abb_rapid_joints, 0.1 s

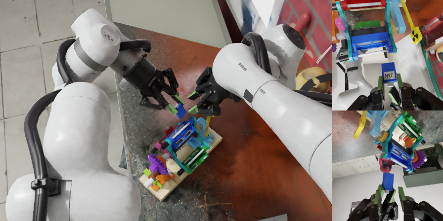R joints 10 -12 -13 -132 37 124 80, 519 -147 322, 18 53 -83, -97 22 -7, 37. L joints -18 34 6 -76 -48 79 -45, 539 -105 297, -56 -58 -59, 66 -74 11, 27. Camera 2 62 1208, 50 -13 -86, -25 -97 0
T_ROB_R: MoveAbsJ [9.9,-11.9,-12.7,-131.9,36.7,124.5,80.2], vmax, fine, tool0;
T_ROB_R: g_MoveTo 37.0;
T_ROB_L: MoveAbsJ [-18.2,34.5,6.1,-76.4,-47.6,79.2,-44.6], vmax, fine, tool0;
T_ROB_L: g_MoveTo 27.5;

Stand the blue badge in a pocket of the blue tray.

T_ROB_R: MoveAbsJ [9.9,-6.3,-14.8,-123.8,36.2,114.1,73.2], vmax, fine, tool0;
T_ROB_R: g_MoveTo 37.4;
T_ROB_L: MoveAbsJ [-21.0,35.0,6.8,-72.3,-40.9,78.5,-44.7], vmax, fine, tool0;
T_ROB_L: g_MoveTo 0.0;
